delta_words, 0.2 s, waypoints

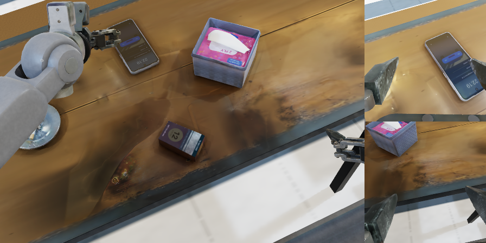R 275 703 410, -26 61 75, 95 0 32, 85. L -236 734 690, 1 61 80, 100 0 -2, 86. Camera 868, -4 85 52, 100 5 0

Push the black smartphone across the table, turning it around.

R right 1 down 1 open 1 L up 3 tipaway 0 open 2
